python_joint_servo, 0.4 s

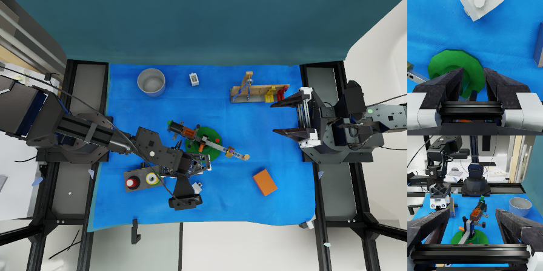R joints 1 -53 68 1 -15 -1, -5 -178 292, -1 100 -2, 100 1 0, 63. L joints -17 13 7 0 62 65, -122 56 112, -3 -14 -99, -14 98 -13, 27. Camera -167 21 772, 23 -2 -97, 0 -100 2
right.servo_j([0.019, -0.929, 1.193, 0.023, -0.255, -0.023])
right.gripper.move(0.063)
left.servo_j([-0.294, 0.230, 0.130, 0.004, 1.082, 1.138])
left.gripper.move(0.027)

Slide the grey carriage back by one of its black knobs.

left.servo_j([-0.294, 0.232, 0.119, 0.188, 1.161, 1.334])
left.gripper.move(0.028)
